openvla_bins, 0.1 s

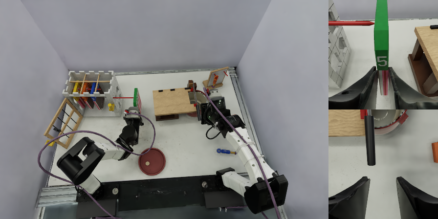R 217 39 907, -7 -20 98, 100 -8 6, 39. L -149 4 958, -1 -88 48, 100 -2 -2, 14. Camera 995, -1 -49 -87

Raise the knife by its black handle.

126 129 131 128 128 127 111 127 127 128 128 128 128 0
